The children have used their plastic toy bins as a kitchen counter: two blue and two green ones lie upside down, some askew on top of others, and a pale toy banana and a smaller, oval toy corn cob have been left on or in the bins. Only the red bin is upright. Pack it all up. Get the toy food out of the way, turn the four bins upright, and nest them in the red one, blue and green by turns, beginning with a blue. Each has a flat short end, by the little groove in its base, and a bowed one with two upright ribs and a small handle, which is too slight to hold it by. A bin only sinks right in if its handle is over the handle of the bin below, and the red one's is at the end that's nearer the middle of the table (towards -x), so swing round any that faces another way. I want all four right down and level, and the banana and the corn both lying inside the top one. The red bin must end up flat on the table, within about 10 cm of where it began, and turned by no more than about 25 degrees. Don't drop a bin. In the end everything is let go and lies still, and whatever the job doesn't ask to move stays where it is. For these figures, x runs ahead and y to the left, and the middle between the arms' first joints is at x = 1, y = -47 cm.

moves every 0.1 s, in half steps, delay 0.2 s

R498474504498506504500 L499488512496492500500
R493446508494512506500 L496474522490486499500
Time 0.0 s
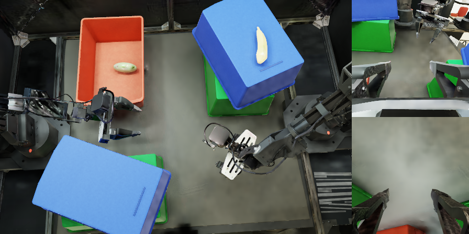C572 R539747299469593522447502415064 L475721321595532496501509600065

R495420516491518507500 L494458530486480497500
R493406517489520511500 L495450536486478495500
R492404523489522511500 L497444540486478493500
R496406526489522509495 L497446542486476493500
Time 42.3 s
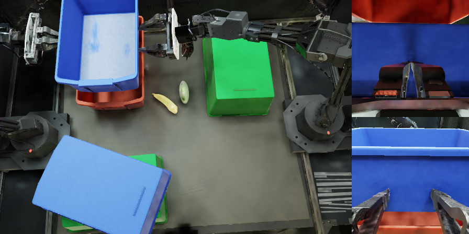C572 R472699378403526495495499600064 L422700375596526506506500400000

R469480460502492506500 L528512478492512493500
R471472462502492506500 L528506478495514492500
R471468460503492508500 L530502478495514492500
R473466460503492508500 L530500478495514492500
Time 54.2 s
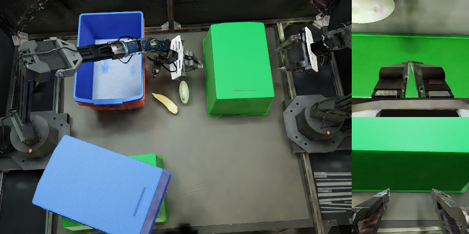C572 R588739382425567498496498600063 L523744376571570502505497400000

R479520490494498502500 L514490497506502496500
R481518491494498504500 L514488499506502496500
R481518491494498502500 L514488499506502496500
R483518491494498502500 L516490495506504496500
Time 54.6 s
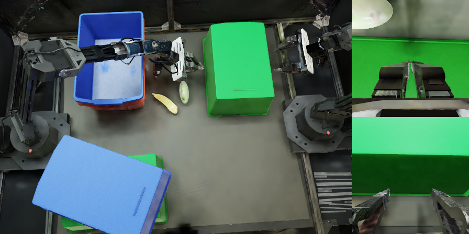C572 R585741382425566498495498600063 L523747376571570502505497400000

R485518489492498501500 L514484497506504494500
R491514491492500501500 L512484497506504496500
R493512491494498502500 L512478499506502496500
R493514491492498501500 L510476497504502496500
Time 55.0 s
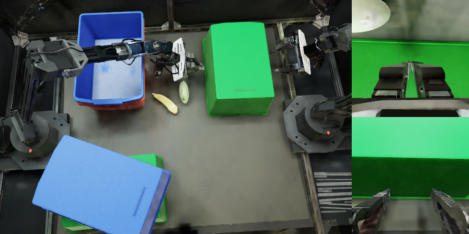C572 R583741382425566498495498600063 L524748377571570501504497400000

R493512491492500501500 L510476497504502496500
R493512491494498502500 L508478497504502496500
R496510494 L508478499504500496500
R498506496 L506482496
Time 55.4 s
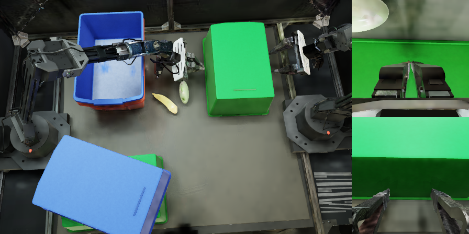C572 R583742381425566497495500600063 L524748377571570501504498400000

R498504498 L506482496
L504482498
L502488502
hold
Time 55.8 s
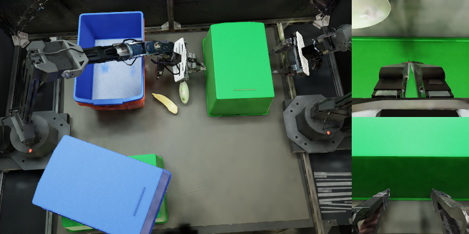C572 R582743381425566495495501600063 L525747376572570502503499400000

hold
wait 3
R492500499 L508500503
R482500499 L520500500
R482500497 L518502499
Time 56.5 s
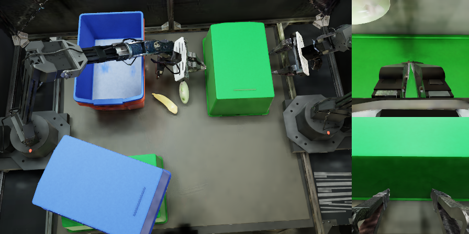C572 R582743381425566495494501600063 L526745376572569502504500400000

R488498499 L512514495
R494498500 L506522496
R492498497 L504524494498502504500
R490494497 L507524490498502502500
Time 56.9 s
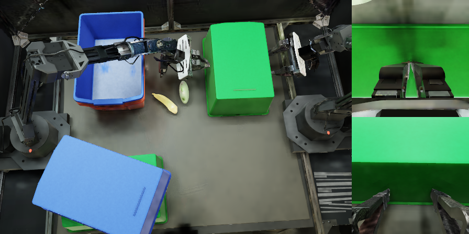C572 R580744380425566495494501600063 L529742377573568503504501400000

R486494495498498504500 L513520485
R481492491498496506500 L520516477498504500500
R475492486496494506500 L526512468500506498500
R471490484495494508500 L531506460500508496500
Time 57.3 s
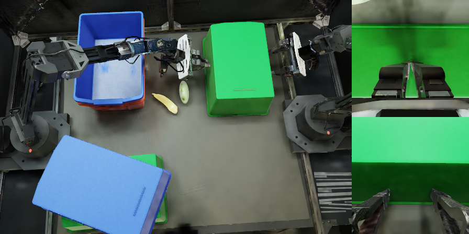C572 R580744380425566496495500600063 L529742377573568503504500400000

R467488479495492510500 L538502451500508496500
R465464481495492514500 L540476449499508492500
R463442483497492518500 L540450451499508488500
R461408485496490524500 L536420449499508484500
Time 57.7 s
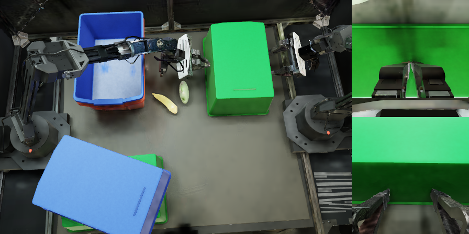C572 R580743380425566496495501600063 L529742377574567503504501400000

R459384487500488528500 L534388446500508478500
R457372487502486530500 L530364442500508474500
R453372484502484530500 L525362438500508474500
R447372482502484530500 L519364435500508474500
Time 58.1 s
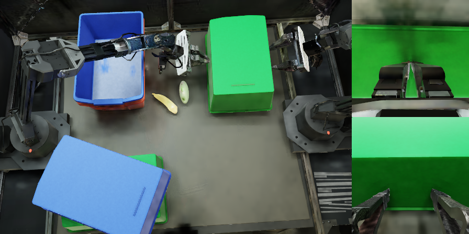C572 R579729381419558496497502600063 L528733378577563504505500400000

R443370482502484532500 L513370435500508474500
R435370481501484534500 L505378432498508474500
R429370481503482534500 L499390428496510474500
R421370478503482534500 L489404429496510476500
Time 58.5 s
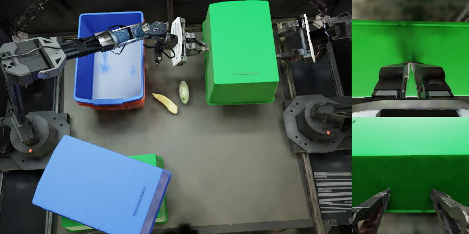C572 R576714381413549496496503600063 L525714378584554506506501400000

R418368476503482534500 L485414431496510478500
R414372475503482534500 L477426432496510480500
R410372473503482534500 L471436436494508479500
R406376473503482536500 L465448437494506479500
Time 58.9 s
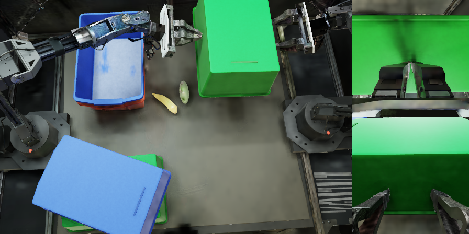C572 R567696381407535493493503600063 L517691376592539508508502400000

R402380469503482534500 L463450437494508479500
R398386464501484534500 L459456439492508477500
R397386460501484534500 L454460440492506477500
R397388456501484534500 L452468440492506477500
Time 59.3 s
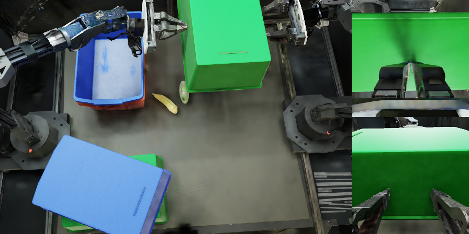C572 R554681380403521489489502599063 L505677373596524511511502401000

R395390454499482534500 L452478442492506477500
R397398452498484532500 L452488448492506479500
R400402448498484530500 L454494450492506479500
R427424454518484525500 L483516461513508493500
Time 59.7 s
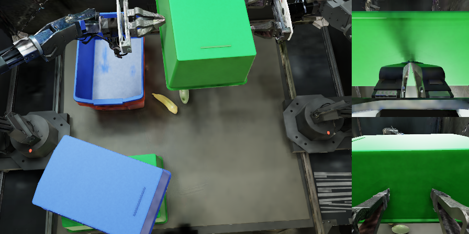C572 R540669377401507485485501599063 L491663368599506514514502401000

R457446463538486523500 L510538473530508506500
R474456468566488523500 L527550482557508516500
R476462466586488525500 L529554482575508520500
R477462462606488528500 L529554486595506521500
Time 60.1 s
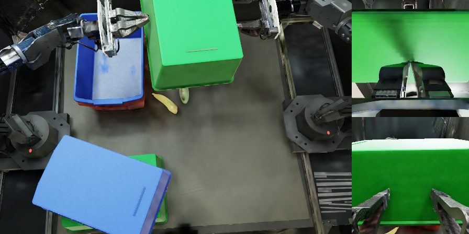C572 R534664376401501484484479596063 L485658365599498515515525404000

R479464462616486529500 L531556492606504524500
R479464458624486529500 L528554496612502525500
R477472456628484528500 L528554502614500525500
R478474452630484526500 L526550506617500523500
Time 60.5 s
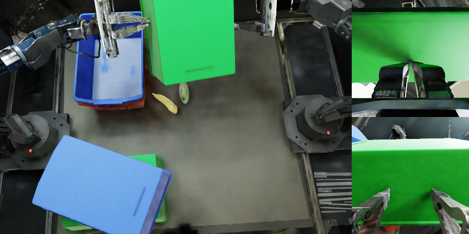C572 R534662376401500486491419559063 L486659363599497513510583445000

R478480452630484526500 L523546510617500521500
R478486450631484524500 L523544512617498521500
R476490448631484522500 L523540510617498521500
R474498450629486520500 L521534512617498519500
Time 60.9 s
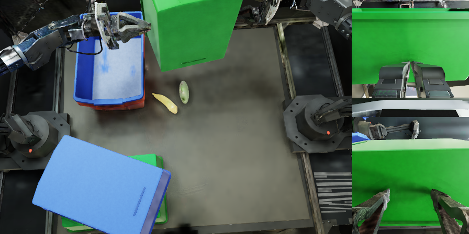C572 R535660376401498486505402480063 L486661363599498513499597524000

R475500454629488518500 L524532504619502519500
R475496456621488517500 L526528496611504518500
R473496460613488517500 L529528488603506518500
R475492462597488515500 L529526484587508517500
